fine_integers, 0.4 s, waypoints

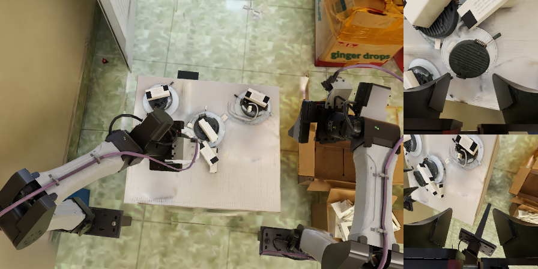R 292 -276 189, 39 42 -82, 24 -90 -35, 84. L 239 88 57, 21 -49 -84, -98 -7 -20, 86. Camera 31 -28 1037, 25 3 -97, 11 -99 0
29205,-27565,18919,-26480,-2216,-6250,8420,23934,8824,5666,20136,-19881,7621,8646

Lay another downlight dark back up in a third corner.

29204,-27553,18919,-26479,-2221,-6248,8396,24939,5943,4897,20228,-19660,8266,8700
